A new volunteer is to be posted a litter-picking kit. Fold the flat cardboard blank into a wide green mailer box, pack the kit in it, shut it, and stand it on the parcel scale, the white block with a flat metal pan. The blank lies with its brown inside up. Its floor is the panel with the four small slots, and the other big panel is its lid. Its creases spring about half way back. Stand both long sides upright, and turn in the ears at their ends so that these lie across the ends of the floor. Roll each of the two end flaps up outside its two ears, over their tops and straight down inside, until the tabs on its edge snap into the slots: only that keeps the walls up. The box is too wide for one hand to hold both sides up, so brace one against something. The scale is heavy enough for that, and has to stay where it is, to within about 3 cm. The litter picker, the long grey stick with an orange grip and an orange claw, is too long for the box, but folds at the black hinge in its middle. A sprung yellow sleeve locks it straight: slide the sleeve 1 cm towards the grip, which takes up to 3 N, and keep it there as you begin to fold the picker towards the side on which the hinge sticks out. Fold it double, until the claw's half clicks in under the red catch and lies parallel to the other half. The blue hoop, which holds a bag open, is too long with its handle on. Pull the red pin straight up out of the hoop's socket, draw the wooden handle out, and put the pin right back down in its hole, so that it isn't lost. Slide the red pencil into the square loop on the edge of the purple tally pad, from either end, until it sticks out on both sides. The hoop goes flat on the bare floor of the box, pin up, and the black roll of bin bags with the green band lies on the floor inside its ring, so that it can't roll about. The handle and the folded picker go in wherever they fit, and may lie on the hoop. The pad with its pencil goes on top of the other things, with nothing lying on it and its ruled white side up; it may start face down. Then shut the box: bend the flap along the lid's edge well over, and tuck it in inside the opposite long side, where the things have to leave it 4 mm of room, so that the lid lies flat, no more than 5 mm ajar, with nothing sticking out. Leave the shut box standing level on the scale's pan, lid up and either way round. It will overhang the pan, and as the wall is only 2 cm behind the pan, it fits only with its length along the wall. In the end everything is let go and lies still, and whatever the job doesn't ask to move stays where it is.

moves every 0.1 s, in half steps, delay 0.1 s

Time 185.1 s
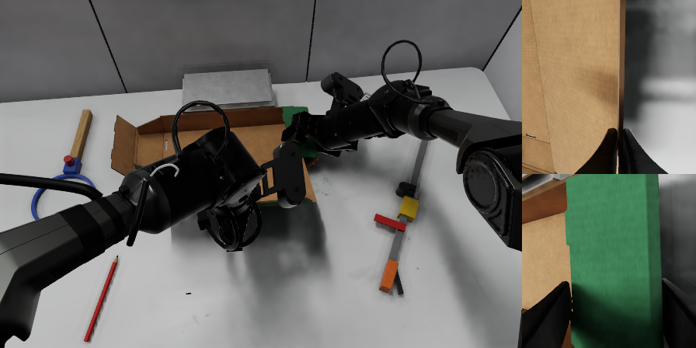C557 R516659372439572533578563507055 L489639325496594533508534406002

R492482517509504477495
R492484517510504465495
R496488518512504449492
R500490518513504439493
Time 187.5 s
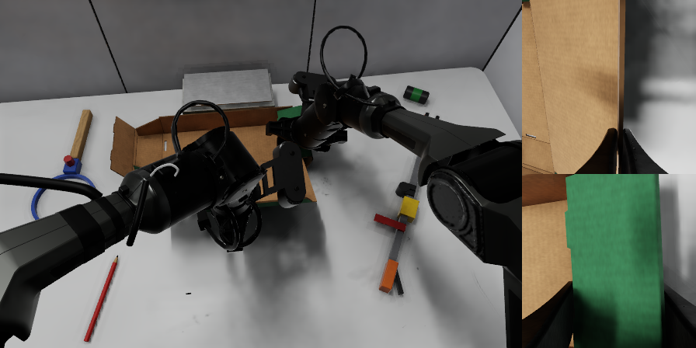C557 R514662372471589536596528509049 L489639325496594533509533406002

R498476504500498532506
R499484488490498551500
R502494480485498561500
R499500476483496563500
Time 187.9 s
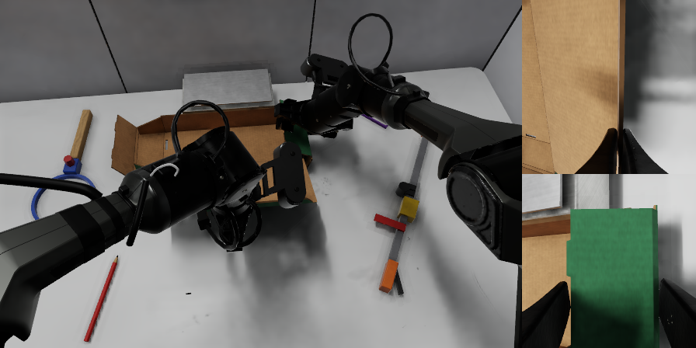C557 R515654377455579541589545511058 L489639325496594533508533406002

R491512471483494542500
R484520464483492524500
R482530462483492512500
R481536458481492506500
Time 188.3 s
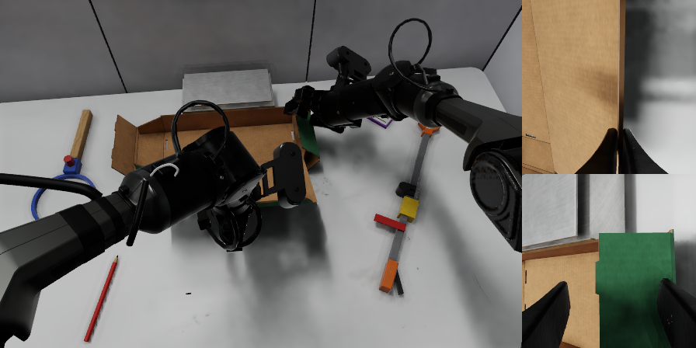C557 R517649380441568544578562510058 L489639325496594533508533406002

R483540456479492506481
R487544456479492506481
R490542461481492504491
R492542465483492504500
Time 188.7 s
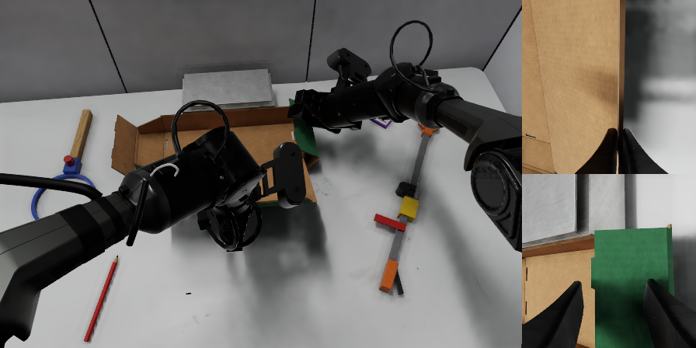C557 R517650379440567543577563510040 L489639325496594533508533406002

R488546466485494492500
R482550466484496478500
R481558468486498458500
R481562468490498441500
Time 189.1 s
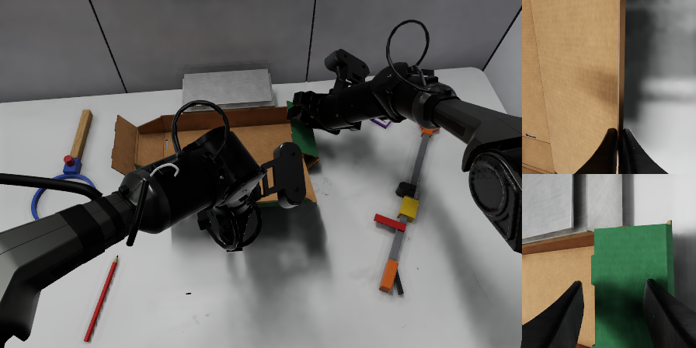C557 R517651378444571543581558510039 L489639325496594533508533406002

R485564468492500427500
R491568469491502419500
R499564472488504440500
R509560475488504464500
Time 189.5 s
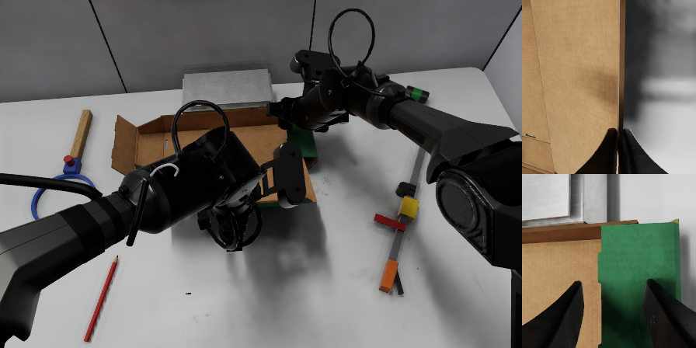C557 R514653378472585545596525513039 L489639325496594533508533406002

R509558473484504484500
R511556473483504492500
R511556473483502492500
R511556473483502492500
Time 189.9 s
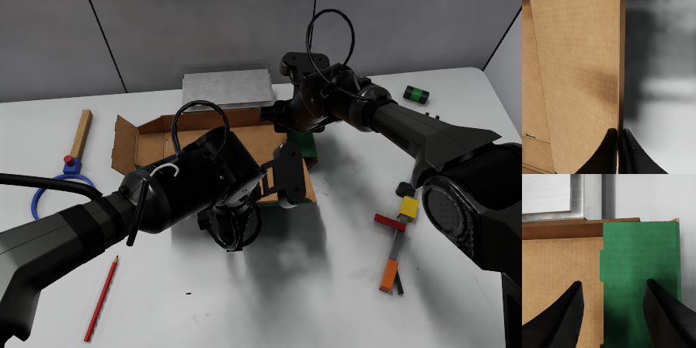C557 R513654377479586546598518512039 L489639325496594533508533406002

R511552475485502492500
R510546479487502494500
R510546479487502494500
R510546479487502494500
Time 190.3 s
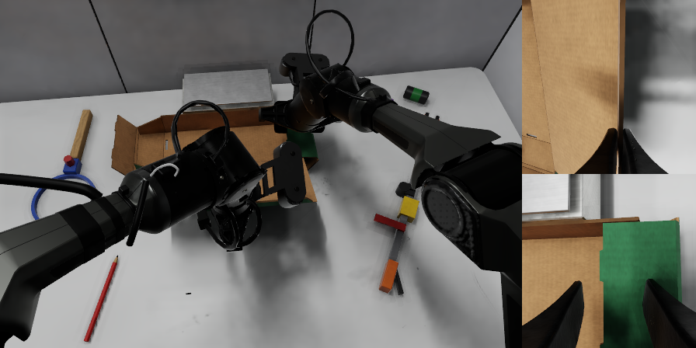C557 R513654377479586546598517512039 L489639325496594533508534406002

R509528477486502498500
R509510477486502502500
R511496477485500504500
R511482477485500508500
R526474483487500531507
R541466492488498551507
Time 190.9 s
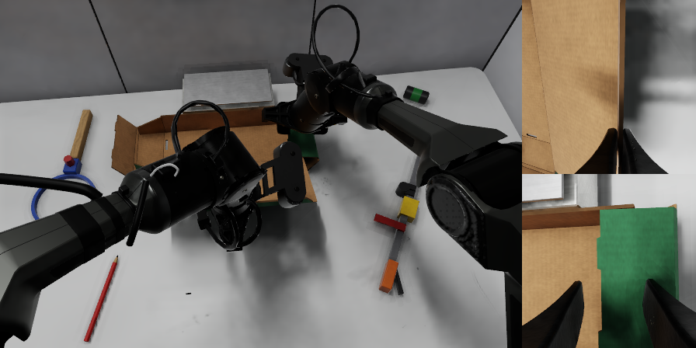C557 R515654375476588541597521511041 L489639325496594534508534406002

R558480502493498566513
R567492511498500572510
R545504511504500555505
R521510508506500535500
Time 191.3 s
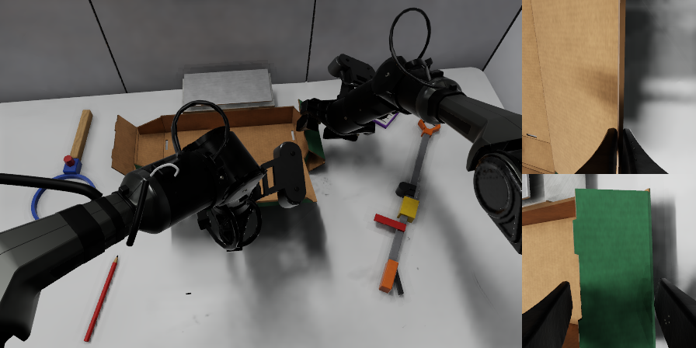C557 R523653374451581533587549507055 L489639325496594534508534406002

R502522504504498521500
R494534499500496514500
R480526496499498510500
R473518493499500506500
